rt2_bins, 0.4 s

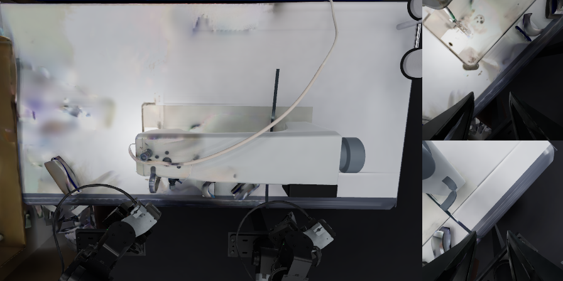R 120 -297 112, 26 -34 -91, -73 -68 5, 49. L 154 107 112, 25 -26 -93, -72 -70 0, 55. Camera 480 -88 857, -19 2 -98, 0 -100 -2

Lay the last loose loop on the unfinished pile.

0 127 128 128 129 129 128 127 128 128 128 128 128 128 109
